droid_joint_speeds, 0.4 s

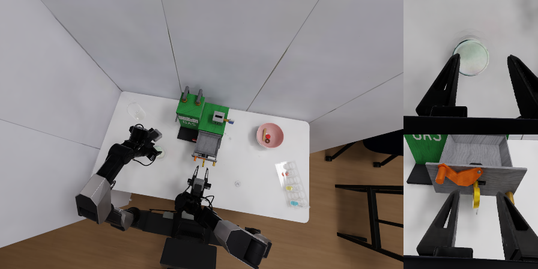R joints 69 116 -60 -20 -69 35, 291 -10 151, 96 -7 -26, -7 -100 0, 38. L joints -11 107 -89 51 -10 21, 356 232 146, 28 -23 -93, -56 -82 4, 55. Camera 235 -16 952, 27 4 -96, 16 -99 0

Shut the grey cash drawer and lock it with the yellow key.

[0.00, 0.00, 0.00, 0.01, 0.00, 0.01, 0.61, 0.03, -0.08, 0.04, -0.07, -0.11, 0.23, 0.55]
